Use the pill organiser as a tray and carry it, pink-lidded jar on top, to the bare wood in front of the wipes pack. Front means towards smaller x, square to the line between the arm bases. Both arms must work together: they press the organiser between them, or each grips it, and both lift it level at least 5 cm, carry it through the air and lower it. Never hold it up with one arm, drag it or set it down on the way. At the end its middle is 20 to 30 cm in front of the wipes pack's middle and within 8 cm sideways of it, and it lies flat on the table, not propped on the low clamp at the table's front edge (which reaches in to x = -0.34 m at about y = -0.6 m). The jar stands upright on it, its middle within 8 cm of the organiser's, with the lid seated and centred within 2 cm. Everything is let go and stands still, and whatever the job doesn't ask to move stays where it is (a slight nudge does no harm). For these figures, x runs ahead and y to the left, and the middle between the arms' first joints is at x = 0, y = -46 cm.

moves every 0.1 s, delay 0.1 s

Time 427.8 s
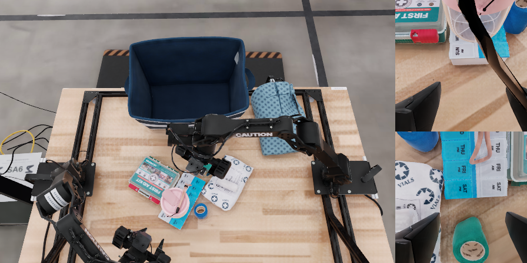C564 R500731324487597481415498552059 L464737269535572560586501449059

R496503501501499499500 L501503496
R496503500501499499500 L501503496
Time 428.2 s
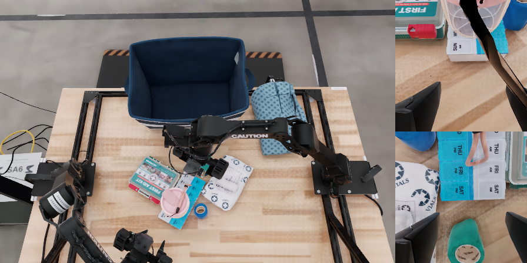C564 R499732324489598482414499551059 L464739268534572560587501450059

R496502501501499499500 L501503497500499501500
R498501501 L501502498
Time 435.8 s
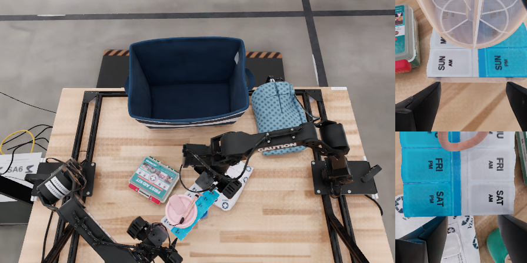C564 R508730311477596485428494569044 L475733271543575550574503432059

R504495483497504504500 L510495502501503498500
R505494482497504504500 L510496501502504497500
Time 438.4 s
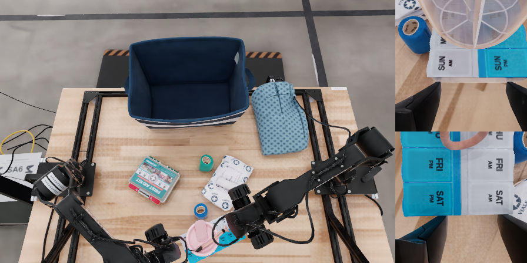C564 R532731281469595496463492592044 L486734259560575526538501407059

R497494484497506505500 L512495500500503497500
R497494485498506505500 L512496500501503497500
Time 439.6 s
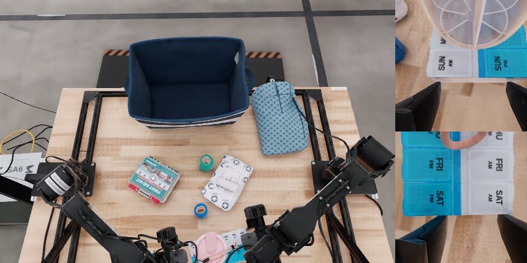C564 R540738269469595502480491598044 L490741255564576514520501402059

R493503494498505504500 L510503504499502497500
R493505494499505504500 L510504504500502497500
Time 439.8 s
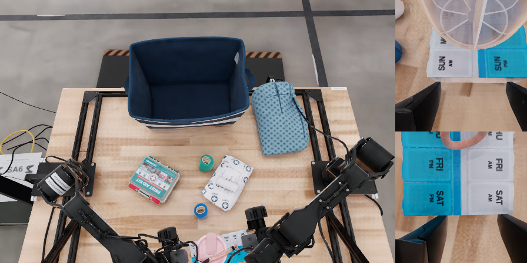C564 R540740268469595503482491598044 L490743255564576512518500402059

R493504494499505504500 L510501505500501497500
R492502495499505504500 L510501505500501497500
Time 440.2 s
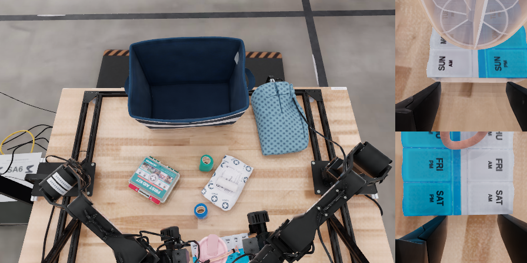C564 R541743266469595504486491599044 L491746255564576510514501401059

R492501496499504504500 L510498504499500497500
R491499497499504504500 L509497504499500497500
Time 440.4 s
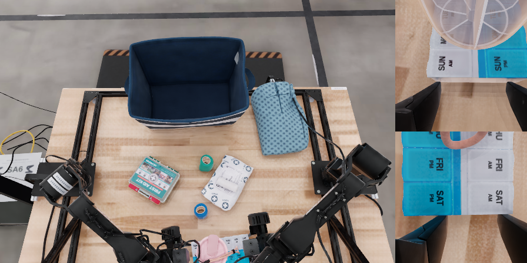C564 R542745265469595505489491599044 L491748256565576508512501401059

R491499498499503504500 L509496503499500497500
R491498497499503504500 L510496504499500496500
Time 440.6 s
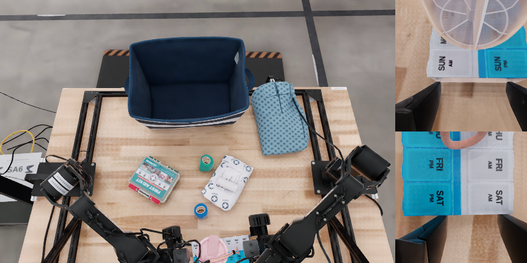C564 R542746265469595506490491599044 L491749256564576507510501401059

R491498498499503504500 L510495503499500496500
R491496498499502504500 L509494504500499497500
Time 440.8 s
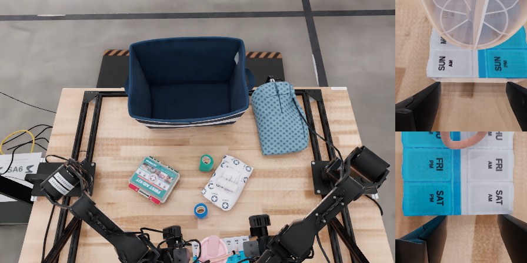C564 R542746264469595506491491599044 L491750256565576506509500400059

R491497499499502504500 L509493503499498497500
R491498500499502503500 L509494503499498497500
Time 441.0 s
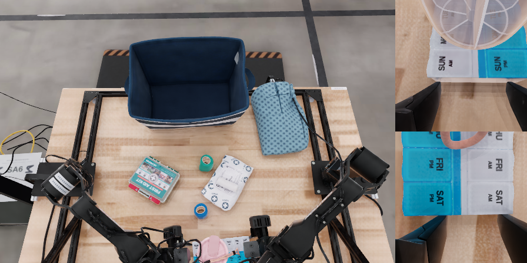C564 R542747264469595506491491599044 L491750256565576506509501400059

R490498500499501503500 L508497503500498497500
R490498500499501504500 L508496503499498497500
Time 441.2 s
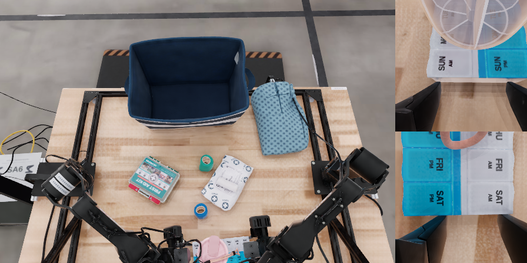C564 R542748264469595506491491599044 L491751256564576506509501400059

R490498500499502504500 L508497503499498497500
R490498500499502504500 L508496503499498497500
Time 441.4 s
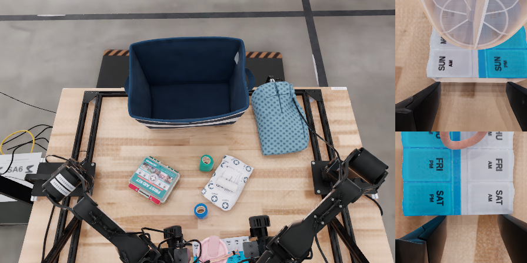C564 R542749264469595506491491599044 L491752256564576506509501400059

R490498500499501504500 L508497503500498497500
R491499500499501504500 L507498503500498497500
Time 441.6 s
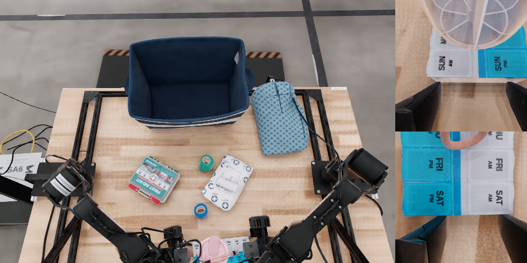C564 R542750264469595506492491599044 L491752256565576506509501400059

R491498501499501503500 L508497504499498497500
R491497500500501503500 L508496504
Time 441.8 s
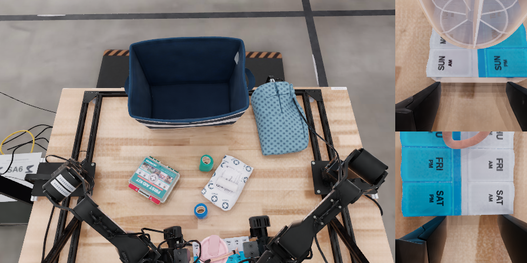C564 R542750264468595506491491599044 L491752256566575507509501400059

R490495500500502504500 L508495504
R490495500499502504500 L508494504
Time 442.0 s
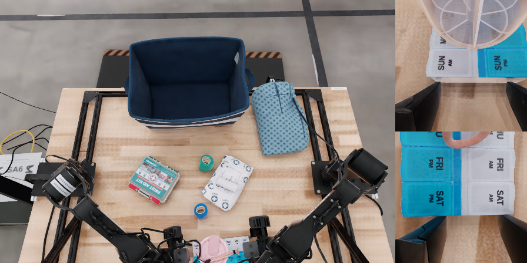C564 R542750264468595506491491599044 L491752256566575506509501400059

R490496501499502503500 L508495504
R490495500499501503500 L508495504
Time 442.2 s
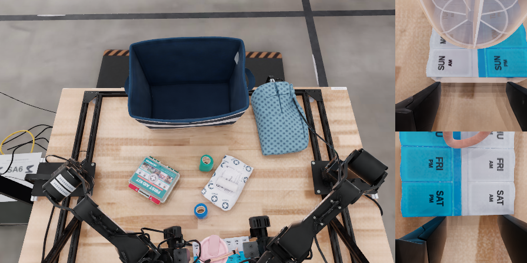C564 R542750264468595506491491599044 L491752256566575506509501400059

R490495500499501503500 L508495504
R490495500499502504500 L508495504
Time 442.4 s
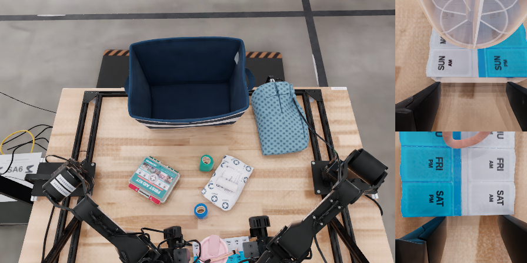C564 R542750264469595506491491599044 L491752256566575506509501400059

R490495500499501504500 L508496504
R490495500499501504500 L508495504
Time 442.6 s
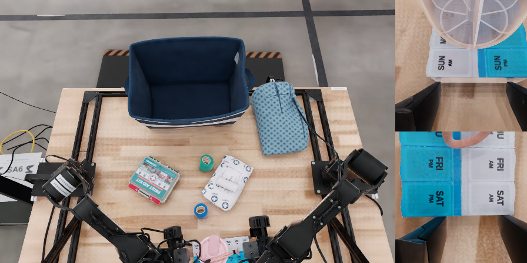C564 R542750264469595506491491599044 L491752256566575506509501400059

R490495500499502503500 L508494504
R490495500499502503500 L508495504
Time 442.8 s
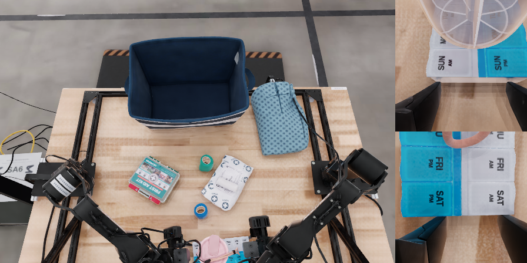C564 R542750264469595506491491599044 L491752256566575506509501400059

R490495501499502504500 L508495504
R490495500500501504500 L508495504
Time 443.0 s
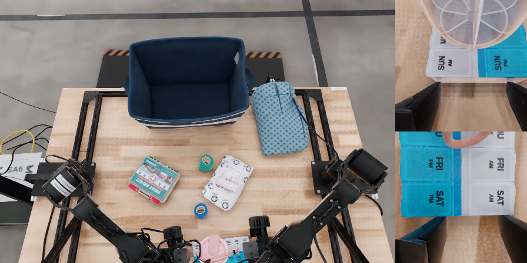C564 R542750264469595506491491599044 L491752256566575506509501400059

R491496500500501504500 L508495504
R490495500499501503500 L508495504
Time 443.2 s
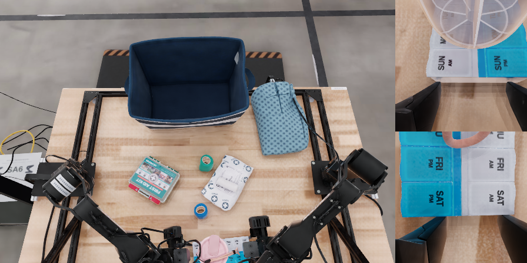C564 R542750264469595506491491599044 L491752256566575506509501400059

R490495500499502503500 L508496504
R490495500499502503500 L508495504
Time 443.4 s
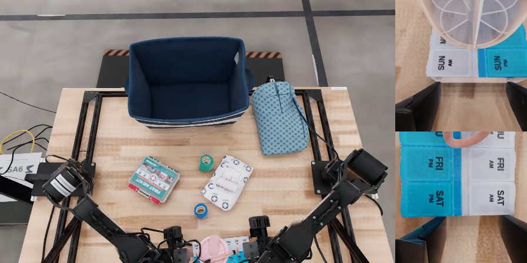C564 R542750264469595506491491599044 L491752256566575506509501400059

R490494500499501504500 L508495504
R490495500499501504500 L508495504
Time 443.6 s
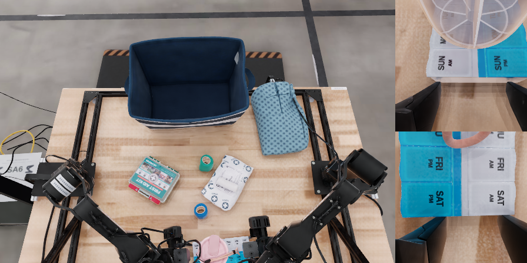C564 R542750264469595506491491599044 L491752256566575506509501400059

R496498500500501502500 L504498502500500499500
R501500500501501500500 L500501500501501501500
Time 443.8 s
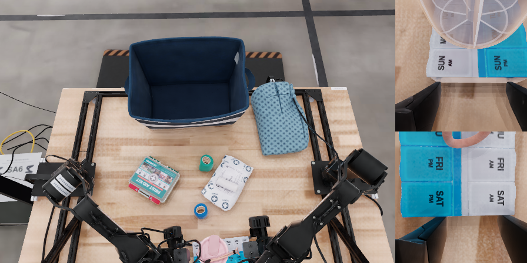C564 R542750264469595506491491599044 L491752256566575506509500400059

R501500500501500500500 L499501500501501501500
R505499501 L496499500
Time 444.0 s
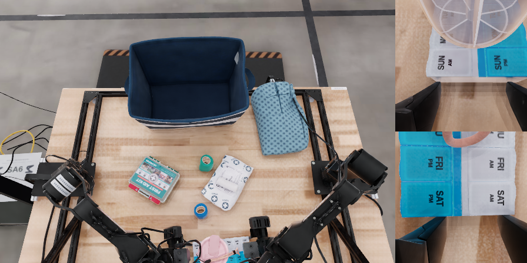C564 R542750264468595507492490599044 L491752256566575506509501400059

R510498502500500500500 L491498500500501500500
R508499501 L492499500
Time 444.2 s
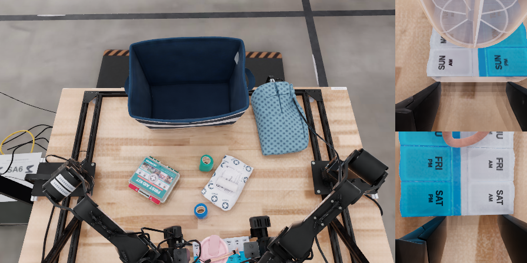C564 R543750264467594507492490599044 L491752256566575507508501400059

R507495501 L493494499
R506490502 L494489500
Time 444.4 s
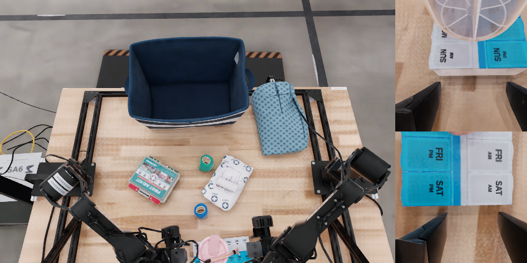C564 R544749264467594507492490599044 L489751256566575506507502400059

R508487501 L493487500
R506490501 L495490500
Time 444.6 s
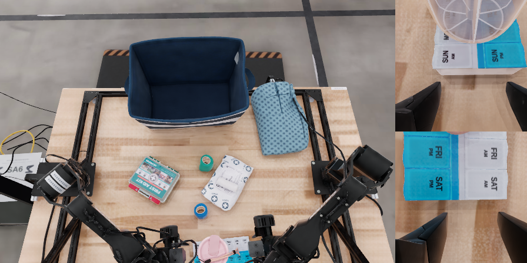C564 R546746265468594507492490599044 L488748256566575506507501400059

R504489500 L495490500
R503487500 L496487500
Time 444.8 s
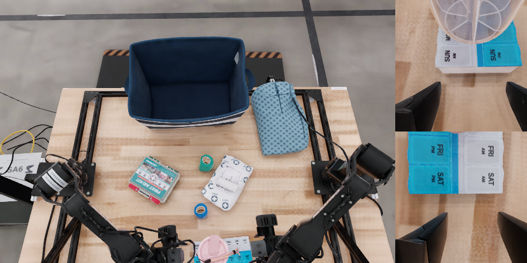C564 R547745265468594507492490599044 L487747256566575506507502400059

R504485501 L496484499
R504486500 L496485499
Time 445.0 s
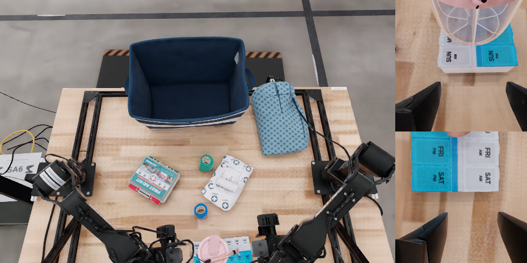C564 R547741265468594507492490599044 L486744256566575506507502400059

R503486501 L497485500
R502490500 L498490500
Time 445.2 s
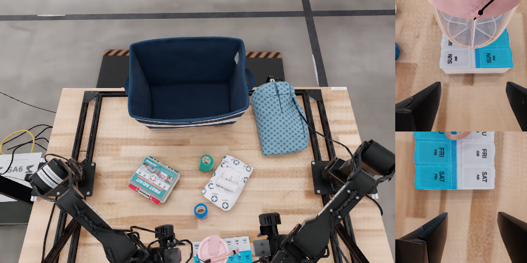C564 R548739265468594507492490599044 L486741256566575506507502400059

R503490500 L498490499
R503487500 L497488500
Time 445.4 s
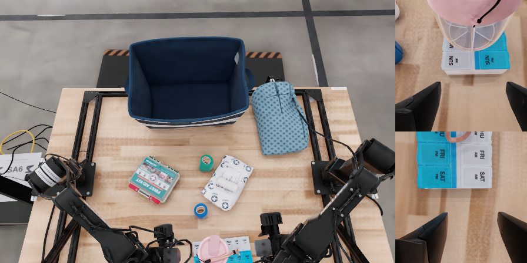C564 R549737265468594507492490599044 L485739256566575506507502400059

R502485501 L497484499
R502489500 L498488500
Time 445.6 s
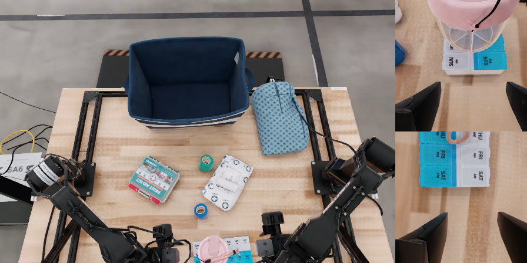C564 R549734265467594507492490599044 L485736256566575506507502400059

R501495500 L499494499
L499498499
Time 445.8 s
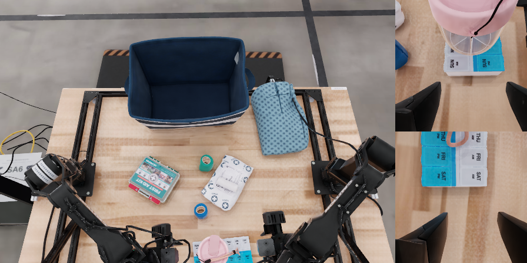C564 R549733265467594507492490599044 L485735256566575506507502400059

hold
hold
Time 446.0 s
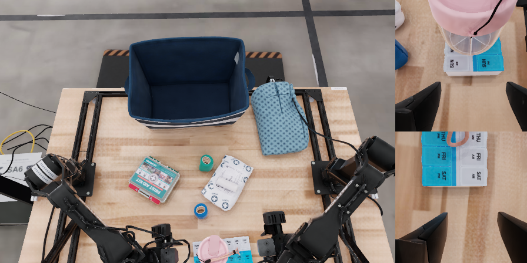C564 R549733265467594507492490599044 L484735255566575506507501400059

hold
hold
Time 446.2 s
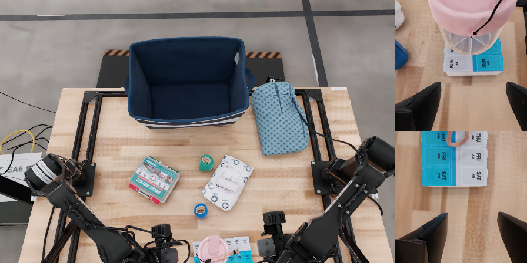C564 R549733265467594507492490599044 L484735255566575506507501400059

hold
hold
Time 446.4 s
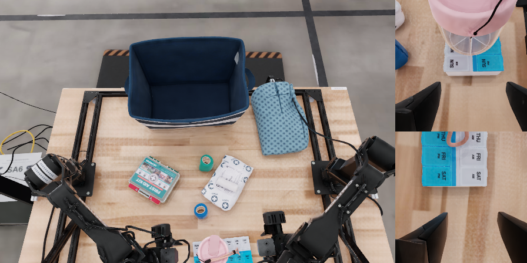C564 R549733265467594507492490599044 L484735255566575506508501400059

hold
hold
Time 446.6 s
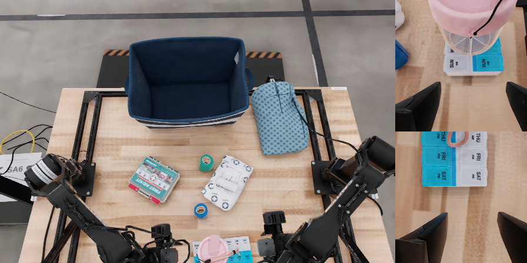C564 R549733265467594507492490599044 L484735255566575506507501400059

hold
hold
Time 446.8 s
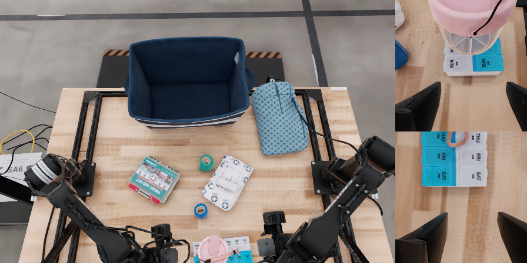C564 R549733265467594507492490599044 L484735255566575506507501400059

hold
hold
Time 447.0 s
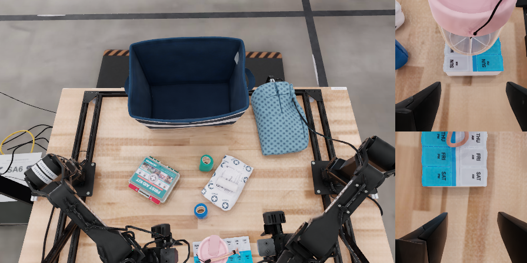C564 R549733265467594507492490599044 L484735255566575506507501400059

done
